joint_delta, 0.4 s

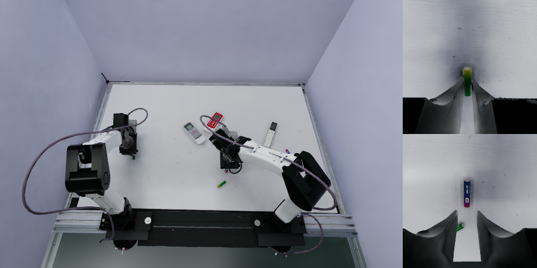R joints 44 94 58 -40 13 41, 230 -106 50, 33 0 -94, 2 -100 1, 25. L joints 5 95 49 -25 2 1, 303 331 17, 33 2 -95, 7 -100 1, 10. Camera -148 0 962, 51 1 -86, 2 -100 0

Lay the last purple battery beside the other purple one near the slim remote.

R501500500500500500501 L498497507500493499490
